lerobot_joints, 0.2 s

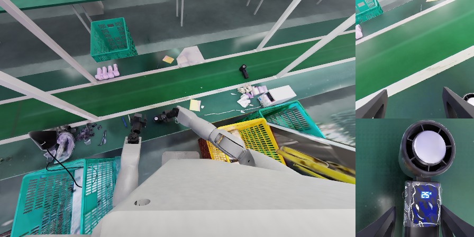R joints -25 -8 61 58 24 -2 43, 476 178 36, 2 61 -79, 93 27 24, 48. L joints -30 10 8 -107 -6 9 6, 441 336 197, 93 2 -38, -8 -96 -27, 61. Torso joints -109. Base. Camera 162 58 919, 33 -1 -94, 0 -100 1
{"right_j1.pos": -24.6, "right_j2.pos": -7.8, "right_j3.pos": 60.7, "right_j4.pos": 57.8, "right_j5.pos": 24.1, "right_j6.pos": -2.1, "right_j7.pos": 42.6, "right_grip.pos": 54, "left_j1.pos": -30.2, "left_j2.pos": 9.6, "left_j3.pos": 8.1, "left_j4.pos": -106.7, "left_j5.pos": -5.6, "left_j6.pos": 8.5, "left_j7.pos": 6.1, "left_grip.pos": 68, "t1.pos": -109.2, "forward.pos": 0.0, "left.pos": 0.0, "turn_left.pos": 0.0}

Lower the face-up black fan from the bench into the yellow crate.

{"right_j1.pos": -24.8, "right_j2.pos": -7.7, "right_j3.pos": 60.7, "right_j4.pos": 57.5, "right_j5.pos": 24.1, "right_j6.pos": -1.9, "right_j7.pos": 42.2, "right_grip.pos": 5, "left_j1.pos": -30.2, "left_j2.pos": 9.6, "left_j3.pos": 8.1, "left_j4.pos": -106.7, "left_j5.pos": -5.6, "left_j6.pos": 8.5, "left_j7.pos": 6.1, "left_grip.pos": 69, "t1.pos": -109.2, "forward.pos": 0.0, "left.pos": 0.0, "turn_left.pos": 0.0}
